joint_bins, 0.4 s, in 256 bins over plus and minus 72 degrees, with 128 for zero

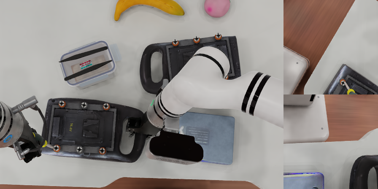R joints 63 117 -137 -56 -105 -60 56, 258 65 43, -13 35 -93, 9 93 34, 34. L joints -49 -63 116 128 93 103 -21, 214 239 240, 2 9 -100, 86 50 6, 20. Camera 139 9 800, 27 7 -96, 2 -100 -7

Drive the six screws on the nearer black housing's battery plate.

128 128 128 128 128 128 128 0 130 126 131 128 133 127 130 0
